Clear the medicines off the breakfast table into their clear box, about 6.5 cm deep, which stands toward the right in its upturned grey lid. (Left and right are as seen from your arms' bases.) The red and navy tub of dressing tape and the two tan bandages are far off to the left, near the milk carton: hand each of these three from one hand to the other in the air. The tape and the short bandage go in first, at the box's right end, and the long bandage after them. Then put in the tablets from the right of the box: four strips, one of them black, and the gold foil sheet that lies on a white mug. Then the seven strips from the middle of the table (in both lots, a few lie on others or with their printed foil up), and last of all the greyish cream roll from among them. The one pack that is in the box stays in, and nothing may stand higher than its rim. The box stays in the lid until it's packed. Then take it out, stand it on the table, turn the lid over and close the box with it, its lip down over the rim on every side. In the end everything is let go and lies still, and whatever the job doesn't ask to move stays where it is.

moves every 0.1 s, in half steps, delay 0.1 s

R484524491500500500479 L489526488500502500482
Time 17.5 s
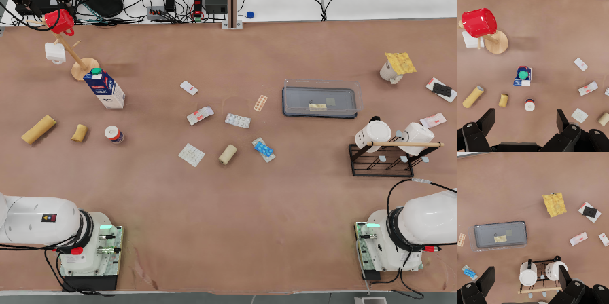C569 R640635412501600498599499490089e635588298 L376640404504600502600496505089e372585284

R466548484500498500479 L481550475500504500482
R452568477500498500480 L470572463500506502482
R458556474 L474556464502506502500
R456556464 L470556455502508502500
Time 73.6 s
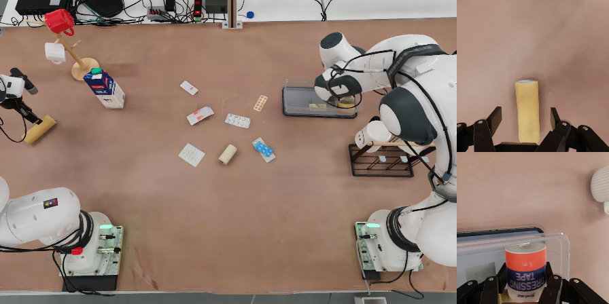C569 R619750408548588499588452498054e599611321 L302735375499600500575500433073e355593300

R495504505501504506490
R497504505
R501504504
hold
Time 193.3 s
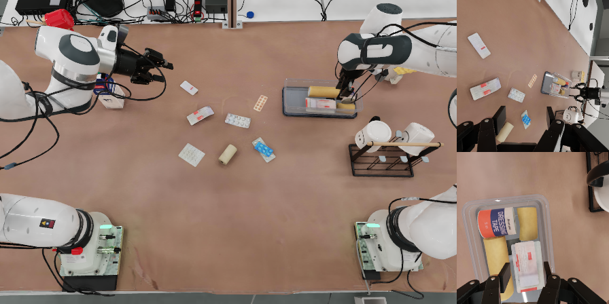C569 R604730399496599487486486402051e620595310 L445686391573564522561423519063e377584276

R583486489502512491500
R596482490504514491500
R578482494505510493500
R582482493505510493500
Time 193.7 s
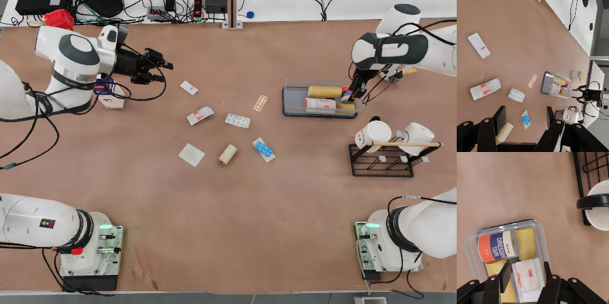C569 R614729397496599487479486403051e623593308 L445686391573564522561423519063e377584276

R586484493505512493500
R598486492505514493500
R581490496505510493500
R585492497505510493500
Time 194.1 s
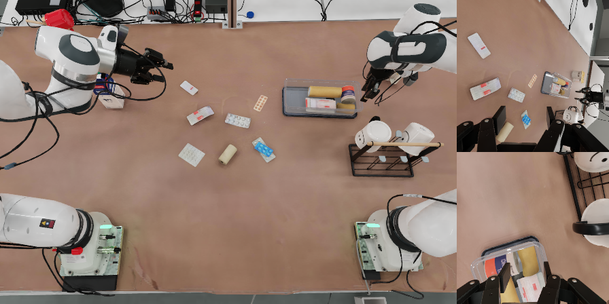C569 R625727395496599487472486405051e627591305 L445686391573564522561423519063e377584276

R587494496507512493500
R599496496507514493500
R581496496505510493500
R585498495505510493500
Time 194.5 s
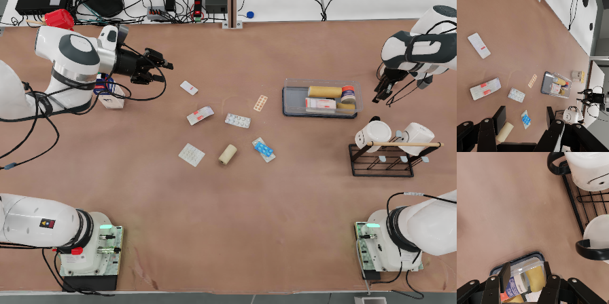C569 R636726394495599489464488407051e630590304 L445686391573564522561423519063e377584276

R589502496505510493500
R601504496506512491500
R583504497505508493500
R587504496505508493500
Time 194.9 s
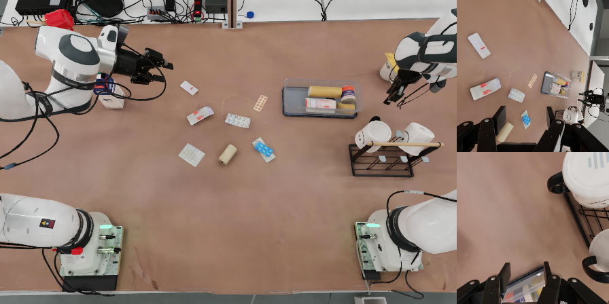C569 R649727392495599490455489411051e633590303 L445686391573564522561423519063e377584276

R589506496505508493500
R601508496505510493500
R584508499505504493500
R587510498505506493500
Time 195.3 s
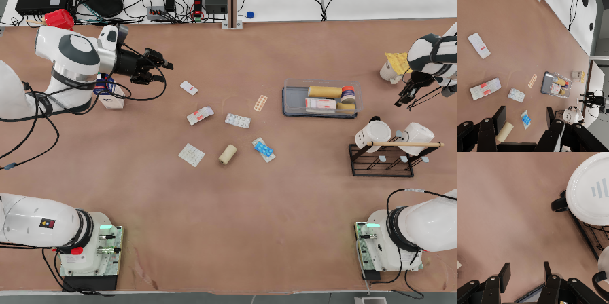C569 R660728390495600491448490415051e635590303 L445686391573564522561423519063e377584276

R592512500505506493500
R604516499503510493500
R586516503503506493500
R591518504503506493500
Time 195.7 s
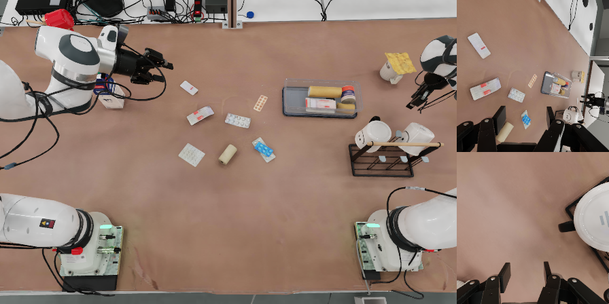C569 R671728388496600493442492419051e638590303 L445686391573564522561423519063e377584276

R593520507503508493500
R604520509503512493500
R588518512503508495500
R595518513503508493500
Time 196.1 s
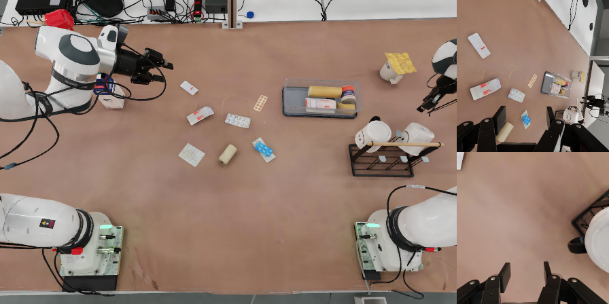C569 R681730385496600494436493424051e639591305 L445686391573564522561423519063e377584276

R599518514503508493500
R611518514503510493500
R593516514501506494500
R599518512501506494500
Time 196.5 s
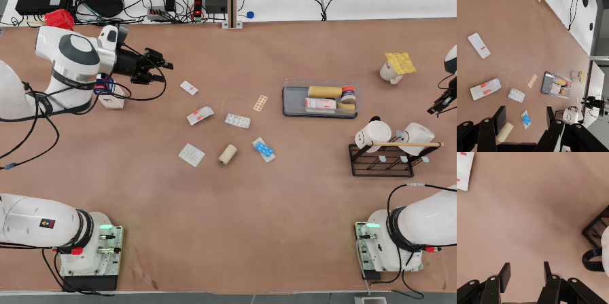C569 R692731384496600496430494429051e641592308 L445686391573564522561423519063e377584276

R600518512501508494500
R613520512501510494500
R594518511501506494500
R600518510501508494500
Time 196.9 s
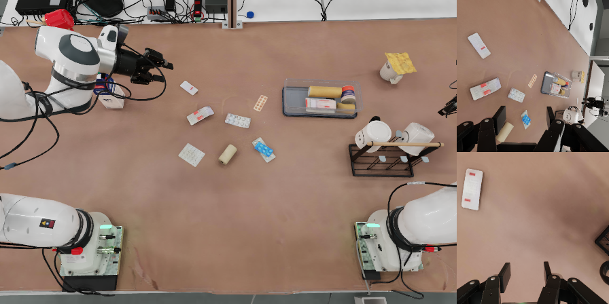C569 R704732383496600497425495434051e644594311 L445686391573564522561423519063e377584276

R602520510499508494500
R612520508501510494500
R594518509499506494500
R597520507499506494500
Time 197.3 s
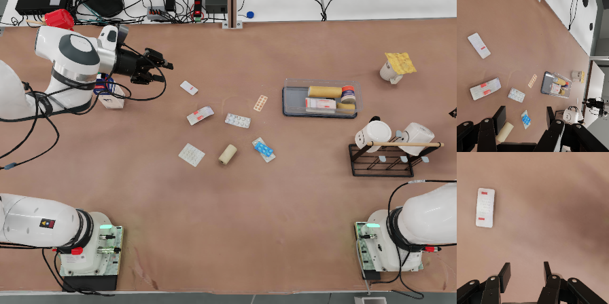C569 R715734382497600499420497441051e647597315 L445686391573564522561423519063e377584276

R599520506499508496500
R603520505499510496500
R591518506497506496500
R583518505497504496500
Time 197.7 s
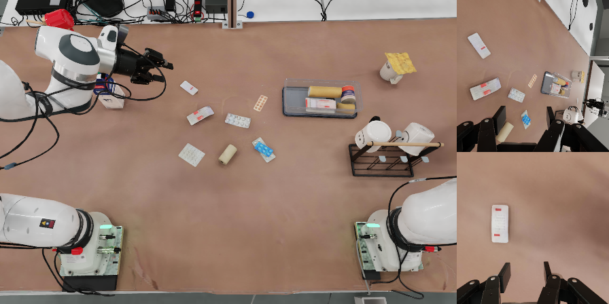C569 R727735380499600500415499447051e650600319 L445686391573564522561423519063e377584276

R573518507498502498500
R567518509498502498500
R561518508
R555516509498500498500
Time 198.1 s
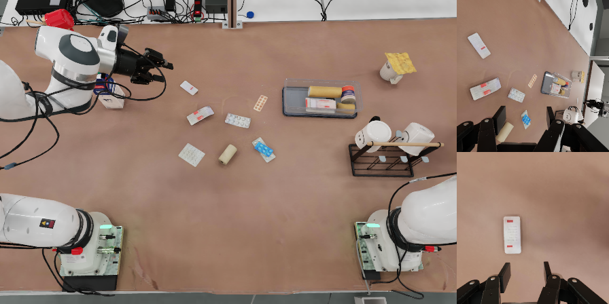C569 R735736380499600500412499452051e654603321 L445686391573564522561423519063e377584276

R547516511
R543516510
R541516510498496498500
R540516508498498498500
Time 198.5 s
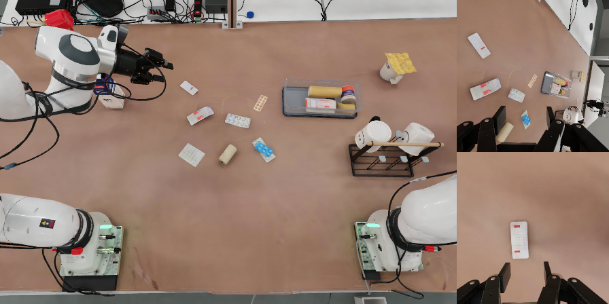C569 R739736379500600500411500454051e655605323 L445686391573564522561423519063e377584276

R540516508
R535514509
R529514510
R523514512498494500500
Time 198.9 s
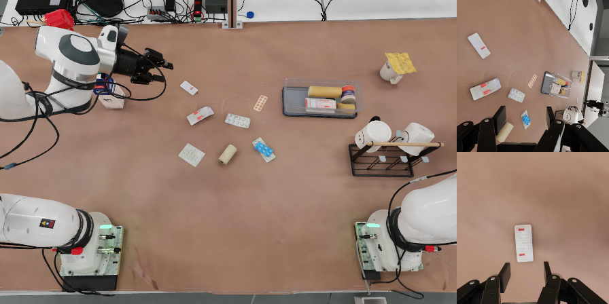C569 R742736379500600500410500455051e656606324 L445686391573564522561423519063e377584276

R520514510498494500500
R518514510498494500500
R518512509
R514510507
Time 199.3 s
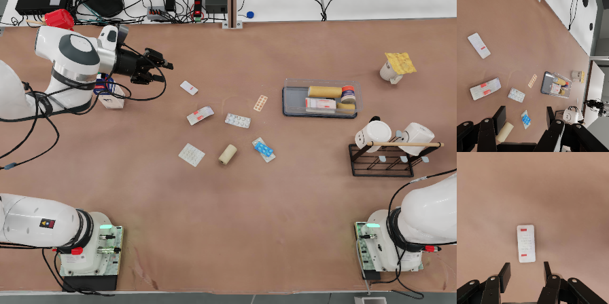C569 R743737379500600500411500454051e657607325 L445686391573564522561423519063e377584276

R507506505
hold
R496498501
R496494499
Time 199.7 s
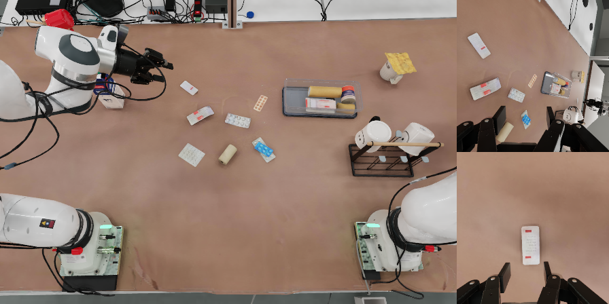C569 R745739380500600499412500453051e658610327 L445686391573564522561423519063e377584276

R496494499
R496494499
R496494499
R496494499
R496494499
R496494499
R496496499
R495498497
R495500497
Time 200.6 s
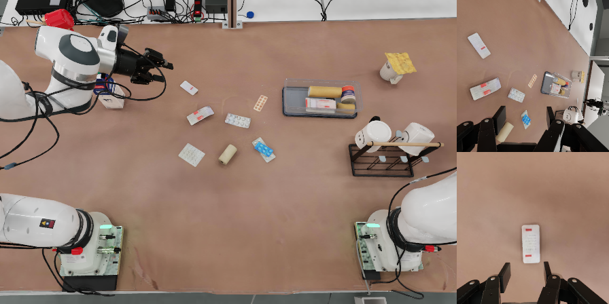C569 R745738381500600499412500453051e658609326 L445686391573564522561423519063e377584276

R497502495
R497502495
R497502495
R497502496
hold
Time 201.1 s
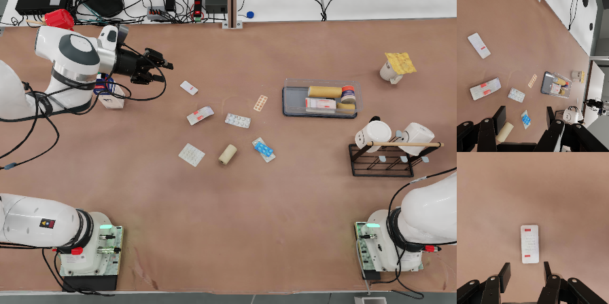C569 R745738380499600499412499453051e658609326 L445686391573564522561423519063e377584276

hold
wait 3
R505526493
R509548484
R509550486
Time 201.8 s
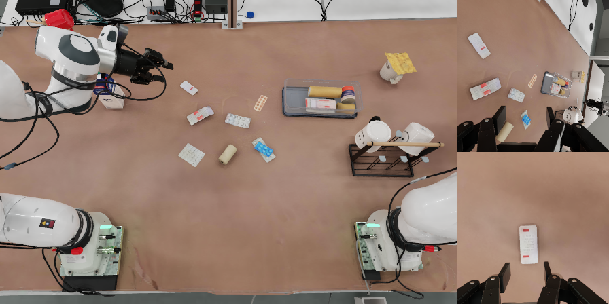C569 R744739380499600500412499453051e658609326 L445686391573564522561423519063e377584276

R515558483
R520560486
R520560490
R519548494
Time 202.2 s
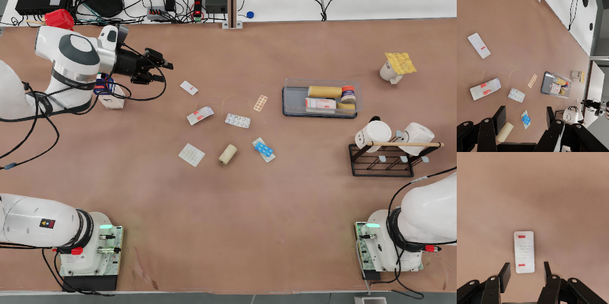C569 R744745377498600500412499453051e660610327 L445686391573564522561423519063e377584276

R518544496
R516540501
R517538503
R517534503
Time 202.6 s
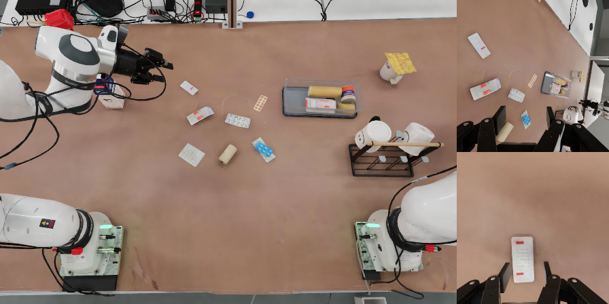C569 R744750376499600500412499453051e661612328 L445686391573564522561423519063e377584276

R517534503
R517534505
R517534505
R519534504
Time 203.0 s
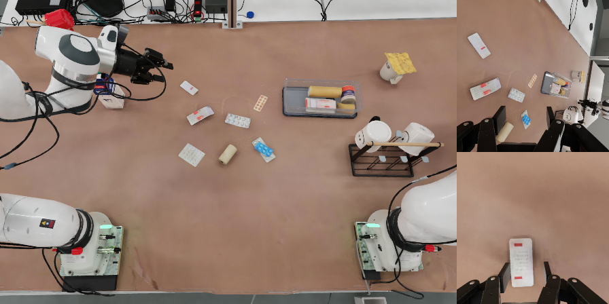C569 R744752376499600500411499453051e662614329 L445686391573564522561423519063e377584276

R519530504
R520524506
R520520506
R520518508
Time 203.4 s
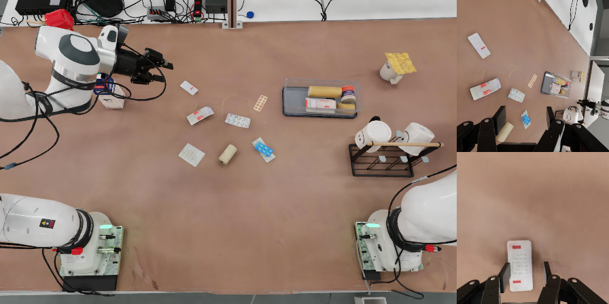C569 R744754375499600500411499454051e662615330 L445686391573564522561423519063e377584276

R520516508
R520516508
R518516507
R515514505
R509510504
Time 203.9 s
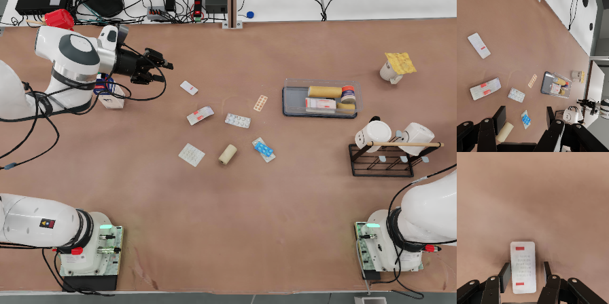C569 R745755376499600500412499453051e663616331 L445686391573564522561423519063e377584276

R505504503
hold
R498494500
R496496499
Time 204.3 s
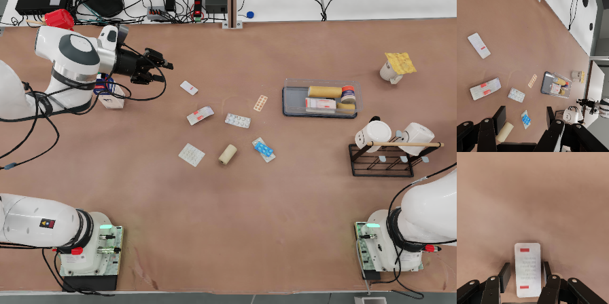C569 R747757376500600499412500453051e663618332 L445686391573564522561423519063e377584276

R495496497
R495496497
R495496497
R495496497
R495496497
R495496497
R495496497
R495496497
R495496497
R495496497
R495496497
R495496497
R496498499
hold
R498500500500500500460
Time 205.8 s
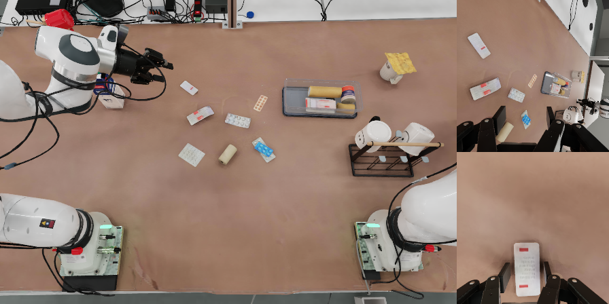C569 R746756376500600500412500453051e663617332 L445686391573564522561423519063e377584276

R498500500500500500460
R500502500500500500460
R500502500500500500465
R500500500500500500465
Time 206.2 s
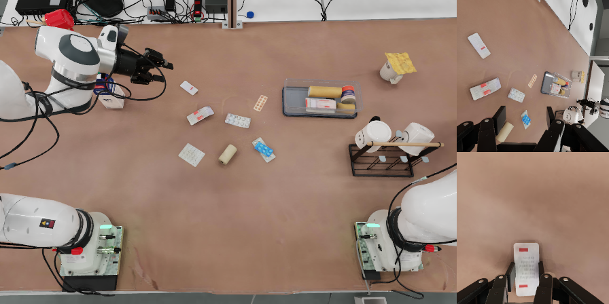C569 R746756376500600500411500453035e663617331 L445686391573564522561423519063e377584276

R500500500500500500465
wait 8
R498472500
R498442500
R468420504498494500490
R440406504496488501490
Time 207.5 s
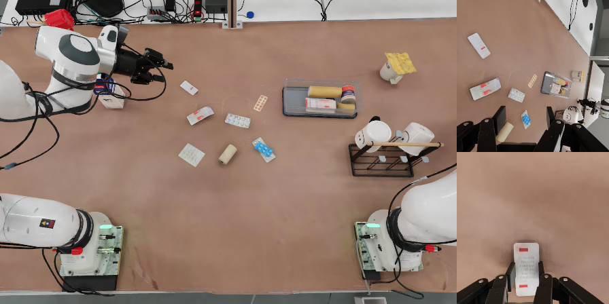C569 R746753377500600501412500453035e662615330 L445686391573564522561423519063e377584276

R413426504494482499490
R398448502494482499490
R396470499492482500490
R427486491491488498490
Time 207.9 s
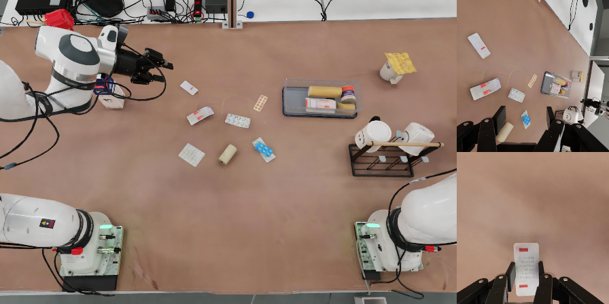C569 R734743381497600502416499445035e655607325 L445686391573564522561423519063e377584276

R437488492491488496490
R440486494493488493490
R433482500493486493490
R447482501494490491490
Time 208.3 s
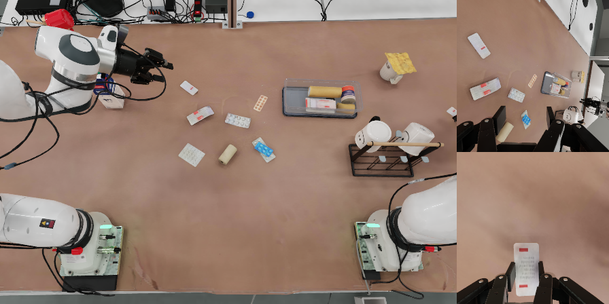C569 R721742381495600499421496439035e650603322 L445686391573564522561423519063e377584276

R444480503496488493490
R440478504496488493490
R431478504496486493490
R447480503496490493490
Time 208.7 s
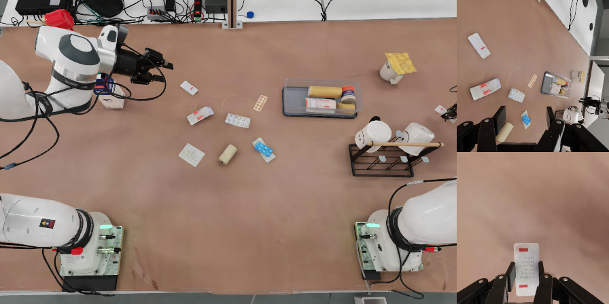C569 R709741383495600498426495432035e645600319 L445686391573564522561423519063e377584276

R444480505496488493490
R442478506496488493490
R434478507496486493490
R450480506496490493490
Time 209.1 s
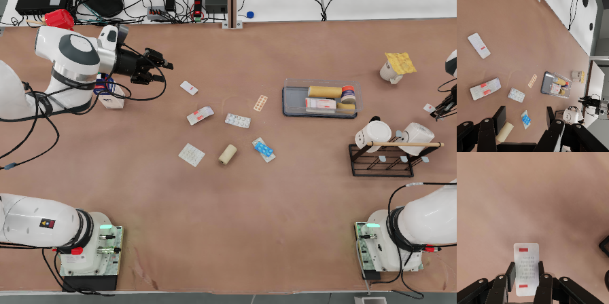C569 R697739384495600496432493427035e642597316 L445686391573564522561423519063e377584276

R444480507498488492490
R443480510498488492490
R433478512498486492490
R447480511499490494490
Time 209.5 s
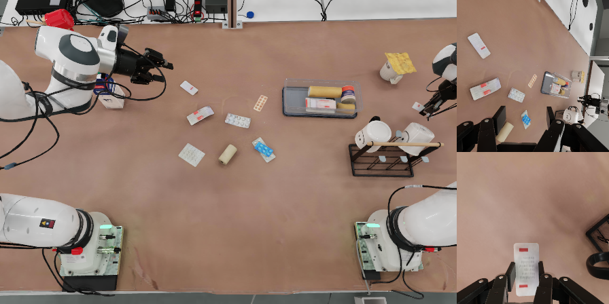C569 R686738385495600494438492422035e639595313 L445686391573564522561423519063e377584276

R443480512499488494490
R439480512499488494490
R429480514499486494490
R444482514499490494490
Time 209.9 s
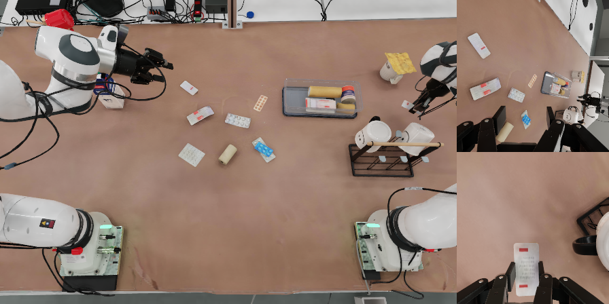C569 R674736387495600493445492417035e636593310 L445686391573564522561423519063e377584276

R439480512497488495490
R435480513497488495490
R428478515497486495490
R443480512497490495490
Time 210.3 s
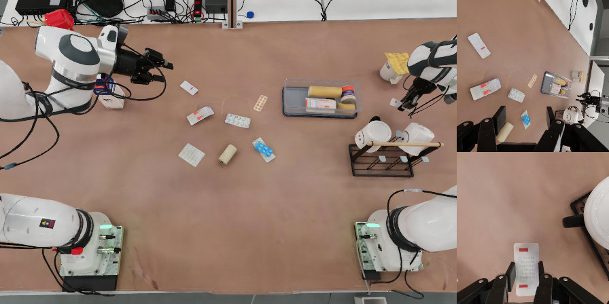C569 R664735389495600493451491413035e634592308 L445686391573564522561423519063e377584276

R439480512497490495490
R437480513497488495490
R429478514497486495490
R446480513499490494490
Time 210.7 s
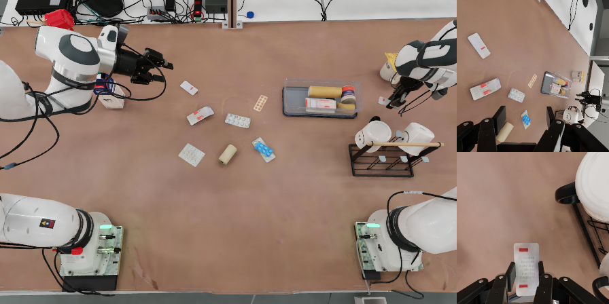C569 R651733390495599491459490409035e632591306 L445686391573564522561423519063e377584276

R442480518499488494490
R440478518497488495490
R431478522496486493490
R446478523496490493490
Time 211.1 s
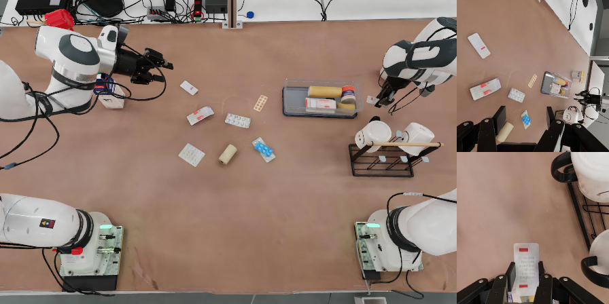C569 R641732391495599491466489407035e630591305 L445686391573564522561423519063e377584276

R442478526498490492490
R441478529498488492490
R432478528498486492490
R450482527498490492490
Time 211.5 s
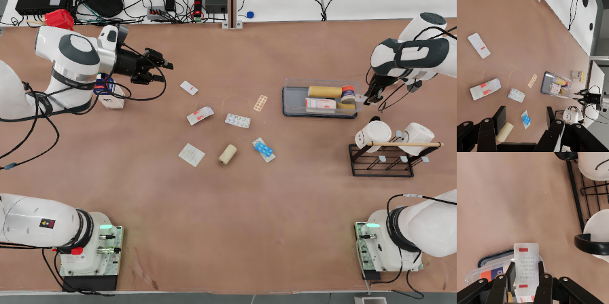C569 R627730393494599489475488404035e628591304 L445686391573564522561423519063e377584276

R446484527498490492490
R443484530496488491490
R441486531496488491490
R432486536498486490490
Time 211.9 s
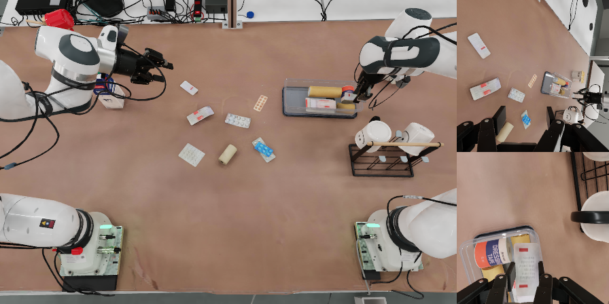C569 R616728393494599488483487402035e625591304 L445686391573564522561423519063e377584276

R428492539498486490490
R452498536498492488490
R456504536498492488490
R459506537498492488490
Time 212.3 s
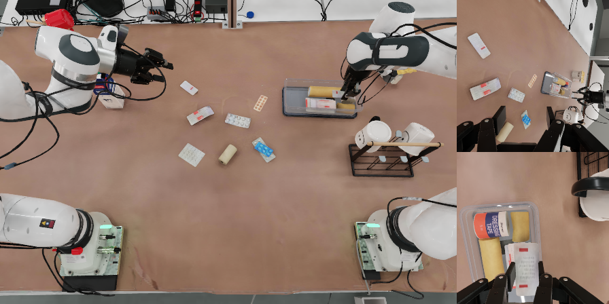C569 R604725395494599487491487401035e623592304 L445686391573564522561423519063e377584276

R463510536498492488490
R466514535498494490490
R476532533498496490490
R484546532498498490490
